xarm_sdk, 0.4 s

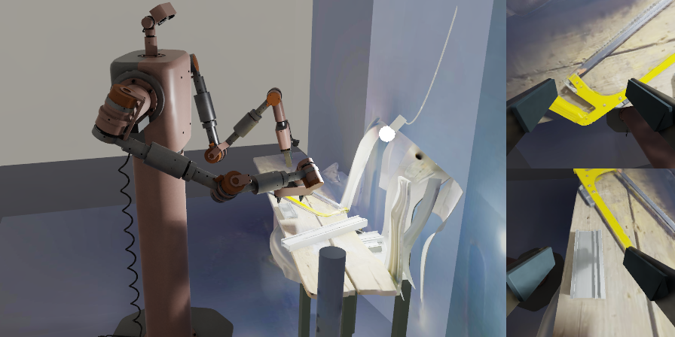R 459 123 65, -19 67 -72, 96 28 1, 78. L 445 406 118, 22 2 -98, 1 -100 -2, 78. Camera 518 -1776 876, -10 93 -34, 99 10 0
right.set_servo_cartesian([459.0, 123.1, 64.6, 179.5, -43.9, 106.7])
right.set_gripper_position(850)
left.set_servo_cartesian([445.2, 405.9, 118.1, -178.7, -12.7, 0.1])
left.set_gripper_position(850)

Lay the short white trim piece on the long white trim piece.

right.set_servo_cartesian([456.4, 127.5, 61.1, 179.5, -43.9, 106.9])
left.set_servo_cartesian([445.4, 405.9, 118.3, -178.7, -12.7, 0.1])
left.set_gripper_position(843)
